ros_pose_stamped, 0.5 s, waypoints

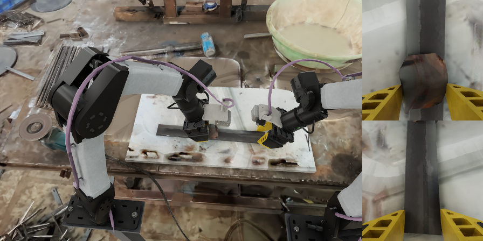R 262 -138 32, 2 62 -78, 100 -2 1, 38. L 268 33 37, 0 -33 -94, -100 1 -1, 47. Camera -163 18 703, 57 11 -82, 10 -99 -7
right_pose: {position: {x: 0.2621, y: -0.1380, z: 0.0320}, orientation: {x: -0.672, y: -0.663, z: -0.238, w: 0.230}}
right_gripper: {position: 0.0377}
left_pose: {position: {x: 0.2682, y: 0.0327, z: 0.0365}, orientation: {x: 0.692, y: -0.702, z: 0.122, w: 0.117}}
left_gripper: {position: 0.0468}

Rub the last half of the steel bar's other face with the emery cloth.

right_pose: {position: {x: 0.2621, y: -0.1381, z: 0.0320}, orientation: {x: -0.672, y: -0.662, z: -0.238, w: 0.229}}
right_gripper: {position: 0.0000}
left_pose: {position: {x: 0.2575, y: 0.1307, z: 0.0209}, orientation: {x: 0.701, y: -0.700, z: 0.075, w: 0.111}}
left_gripper: {position: 0.0025}
